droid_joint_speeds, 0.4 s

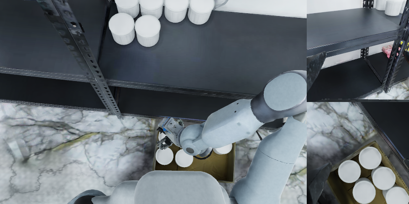R joints -119 -77 65 135 134 0 30, 288 -8 -223, 23 28 -93, 79 -62 1, 100. L joints 122 -40 -120 -89 -54 26 80, 294 575 100, 84 -48 -26, -48 -87 3, 101. Camera 93 42 887, 29 0 -96, 1 -100 0

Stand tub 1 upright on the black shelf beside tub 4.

[-0.57, -0.02, -0.06, -0.10, -0.32, 0.18, 0.33, 0.00, 0.00, 0.00, 0.00, 0.00, 0.00, 0.00, 0.00, 0.00]
